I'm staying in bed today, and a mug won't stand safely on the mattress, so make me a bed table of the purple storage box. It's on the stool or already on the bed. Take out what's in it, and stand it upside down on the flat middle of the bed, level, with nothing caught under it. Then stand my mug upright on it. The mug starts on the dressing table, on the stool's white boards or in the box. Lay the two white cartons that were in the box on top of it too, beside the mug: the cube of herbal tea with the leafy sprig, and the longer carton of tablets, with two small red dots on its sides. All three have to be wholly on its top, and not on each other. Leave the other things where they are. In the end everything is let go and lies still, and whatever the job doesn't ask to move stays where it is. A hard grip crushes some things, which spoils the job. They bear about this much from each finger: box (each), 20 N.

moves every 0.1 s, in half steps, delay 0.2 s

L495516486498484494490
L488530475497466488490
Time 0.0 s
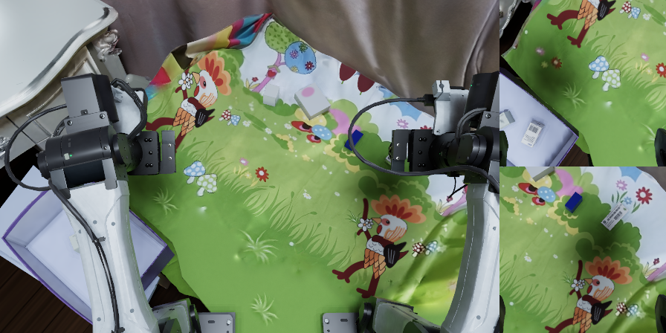C565 R567651324499587549600502499098 L446653324499588548600500502098

L483546459497446482482
L477548449499432478486
L474550443499424476480
L475554445499420476486
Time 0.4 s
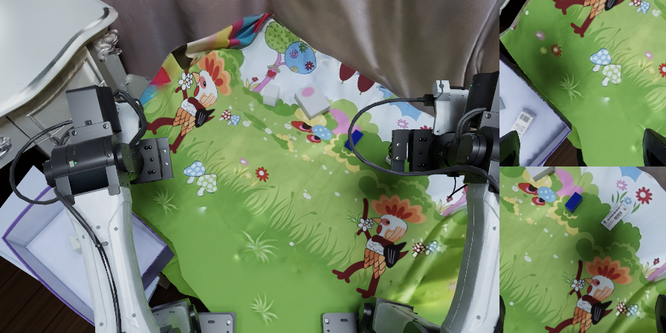C565 R567651324499587549600502499098 L445659320497589545598494517079

L475556447499420476481
L475556447501418476487
L475556447501418478489
L477556447501418478494
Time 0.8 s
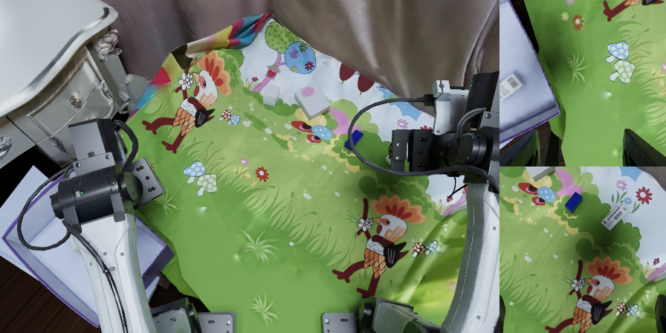C565 R567651324499587549600502499098 L442669312492591540584485552053

L477558447501418478500
L477558449501418478500
L479558447501418480500
L479558449501418480500
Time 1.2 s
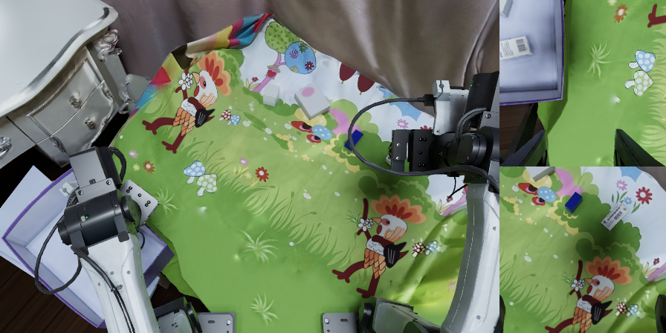C565 R567651324499587549600502499098 L439679303487593534556478580045

L481558447501420480500
L481560449499420480500
L483560449499420482500
L483560451499420482500
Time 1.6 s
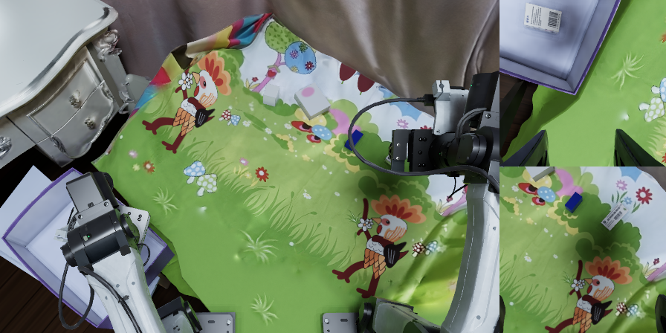C565 R567651324499587549600502499098 L436689295485595527518476595045

L485560449499420484500
L485562451499420484500
L487562451499420484500
L487560451497420484500
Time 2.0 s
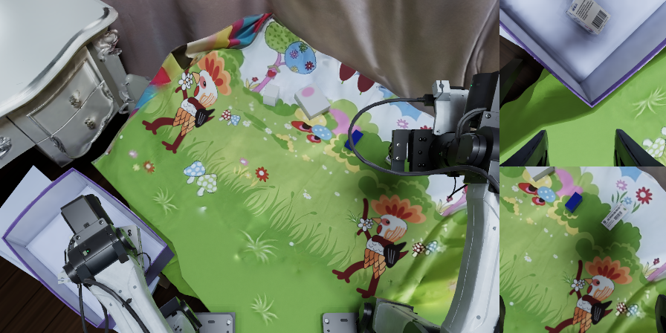C565 R567651324499587549600502499098 L433699287485597519477478595045

L489562451497422484500
L491564452499422486500
L494580464499440488500
L497590478499456490500
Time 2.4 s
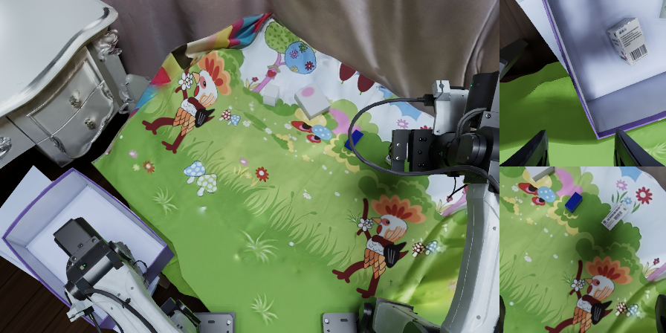C565 R567651324499587549600502499098 L431709280487598512440483578045

L503564486498474492500
L509534487498484492500
L506512494500490496500
L502506498500492500500
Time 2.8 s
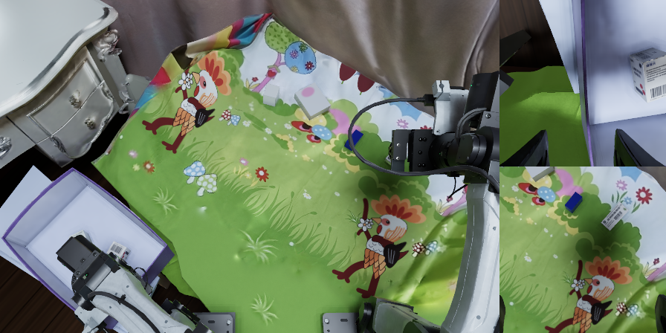C565 R567651324499587549600502499098 L429720276489599509424486564045

L504506498
L504506496
L502504496
hold
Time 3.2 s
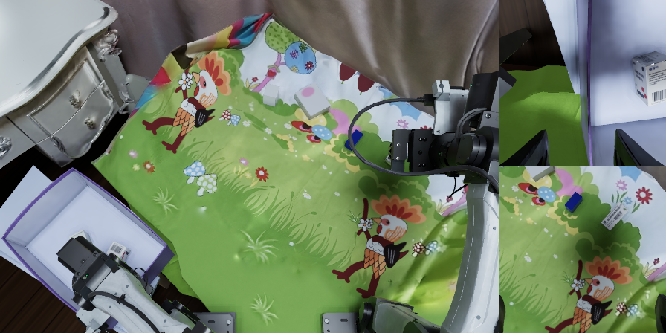C565 R567651324499587549600502499098 L429721276489599508422486561045

hold
hold
L498516504
L497534510500498500500
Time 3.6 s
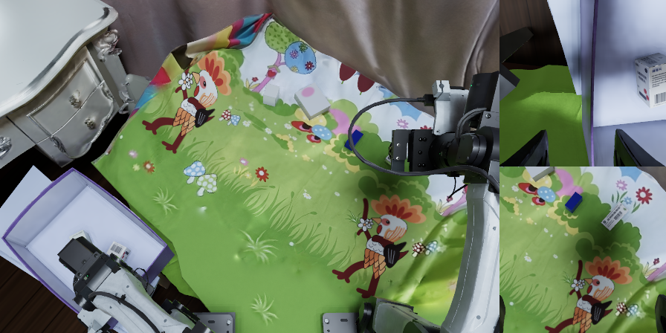C565 R567651324499587549600502499098 L430721276489599508421487560045

L500544508
L504542506496498496500
L504540502496500496500
L500536502
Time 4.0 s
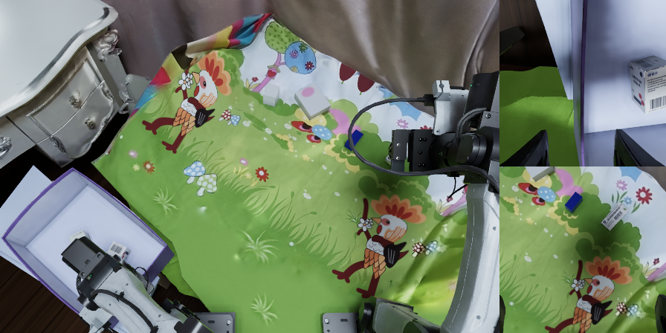C565 R567651324499587549600502499098 L428726278487599510421484559045

L502536500
L502536500
L502536500496502496495
L502536500496502496495
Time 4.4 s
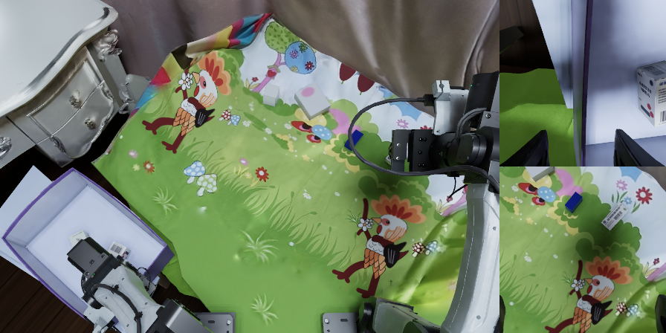C565 R567651324499587549600502499098 L427733279487599509420484558045

L502536500496502496494
L502534502496502496494
L504524500496502496494
L506512498496502496494
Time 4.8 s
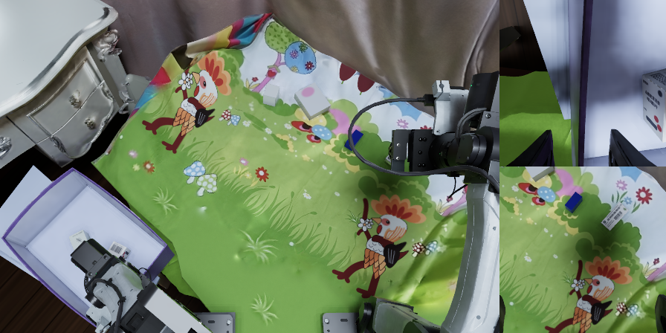C565 R567651324499587549600502499098 L426738279487599509420484558037

L506506498498502498494
L504504500498502498494
L504504500498502498494
L502504500498502498494
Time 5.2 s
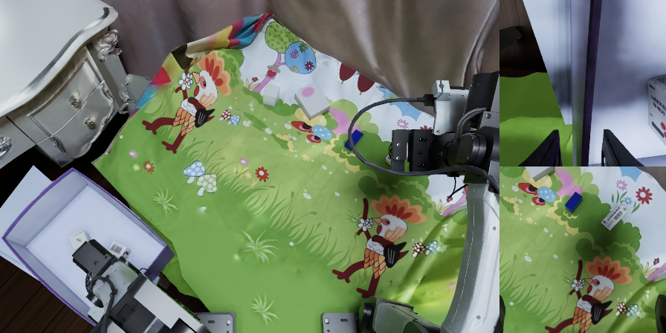C565 R567651324499587549600502499098 L426740279488599509420485558028

L502502500498502498494
L500500502500502500494
L498500502500502500494
L498500502500502500494
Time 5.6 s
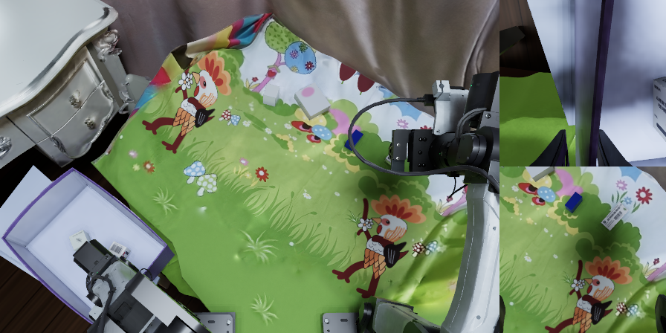C565 R567651324499587549600502499098 L427741279489599508420487558019

L498500502500502500495
L498498502500502502495
L496498502500500502495
hold
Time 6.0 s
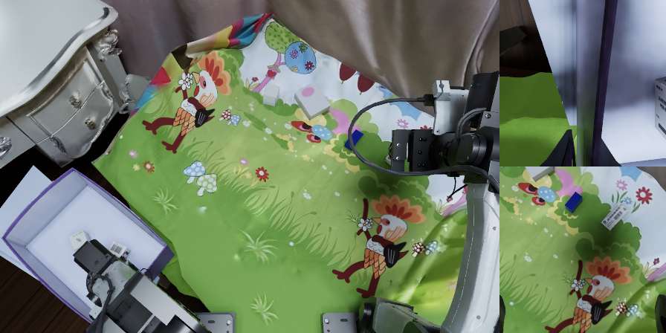C565 R567651324499587549600502499098 L427741279489599508420487559010

L502500500
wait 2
L500500500
L500496500500500500495
L500490500500500500495
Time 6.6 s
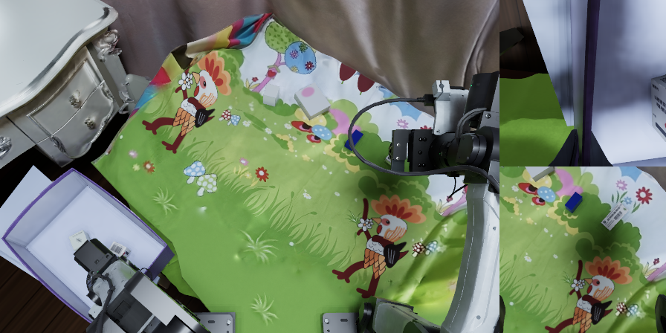C565 R567651324499587549600502499098 L427741279488599508421486559005

L496468504
L490444507
L475418520509500509500
L460400531513500515507
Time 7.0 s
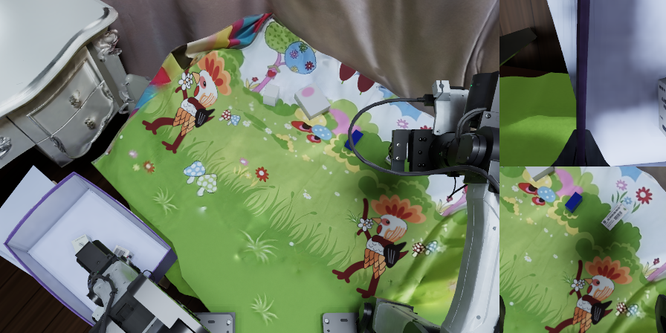C565 R567651324499587549600502499098 L431740276494600503420494560003

L460422535517500515500
L462450532517500515500
L472472526513500511500
L475476522511500509500
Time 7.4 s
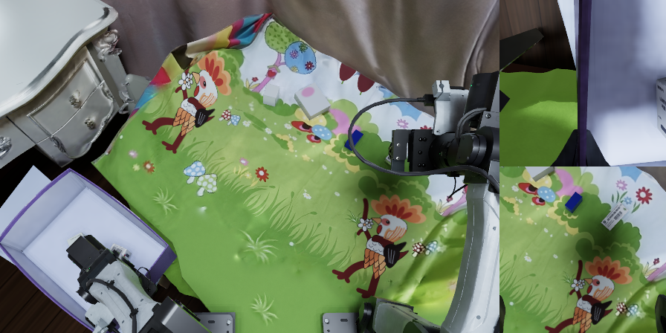C565 R567651324499587549600502499098 L430730276494600503420493559003

L475476524511500509500
L473476522511500509500
L477480519511500509500
L485486515508500507500
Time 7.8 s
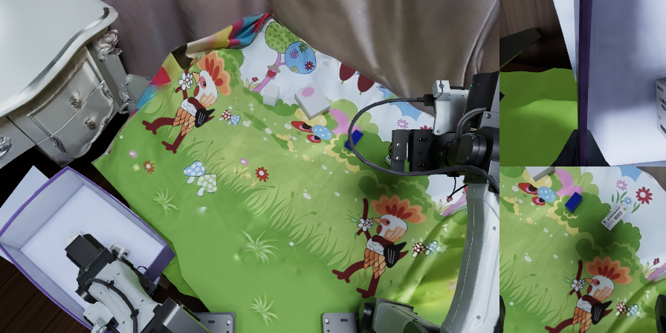C565 R567651324499587549600502499098 L429729277493600504420492559003

L493494508
L494498504
L494498504
L496498502
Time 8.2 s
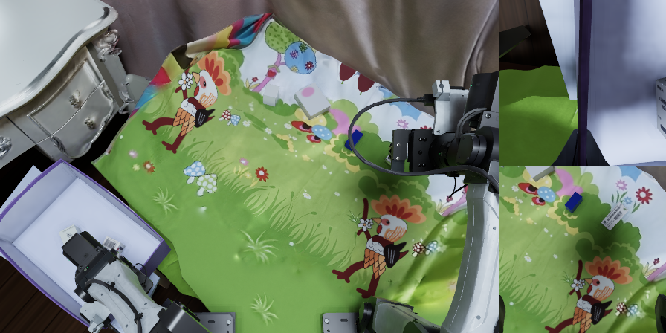C565 R567651324499587549600502499098 L428727279490599507420488559003

hold
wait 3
L492462502500506500500
L484426507500512500500
L483386511500520502500
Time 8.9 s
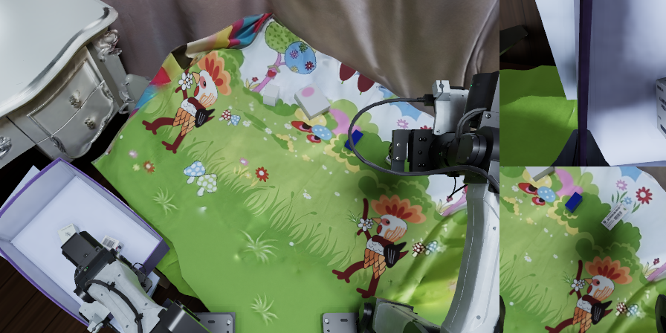C565 R567651324499587549600502499098 L427726279490599508420487559003

L485370513502528506500
L503368512502540504500
L515374511502550504500
L527398516502558502500
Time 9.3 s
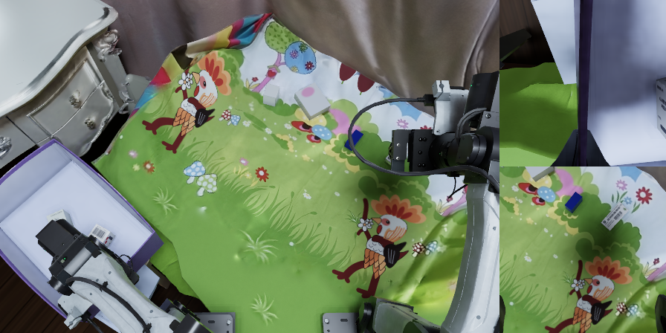C565 R567651324499587549600502499098 L425707280490599508426487566003

L534420524502566502500
L540448534500570498500
L542466535498570496500
L541484540498568496500
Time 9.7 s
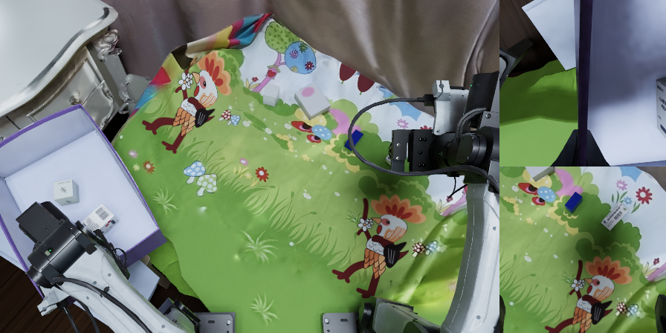C565 R567651324499587549600502499098 L428689282489599511447485583003

L541494542496568494500
L541504544496568492500
L543508545496568492500
L545512549496566492500
